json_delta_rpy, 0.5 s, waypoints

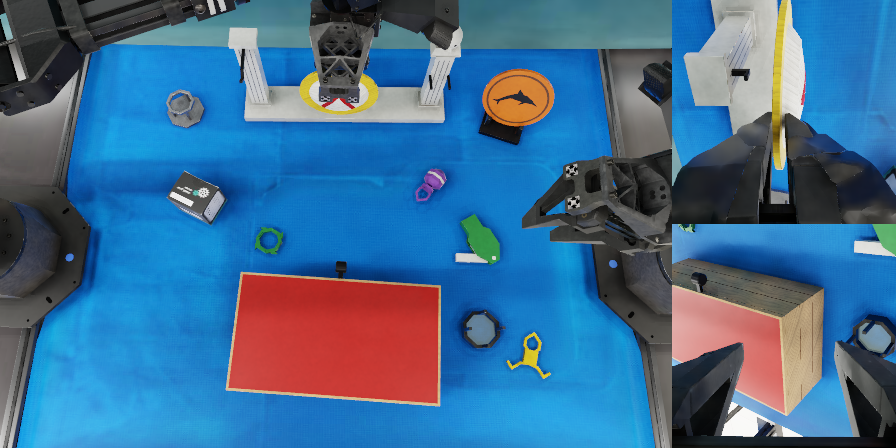R 7 -223 205, 2 57 -82, -8 -81 -57, 50. L 224 3 158, 5 0 -100, -100 2 -5, 4. Camera -137 -2 687, 28 1 -96, 2 -100 -1

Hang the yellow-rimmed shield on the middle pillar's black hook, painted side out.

{"right": {"position": {"x": 0.0, "y": 0.3, "z": 0.5}, "rotation": {"roll": 0.1, "pitch": 0.0, "yaw": 0.0}}, "left": {"position": {"x": 10.4, "y": -5.2, "z": -2.2}, "rotation": {"roll": -1.0, "pitch": 0.5, "yaw": 2.0}, "grip": 0.00}}
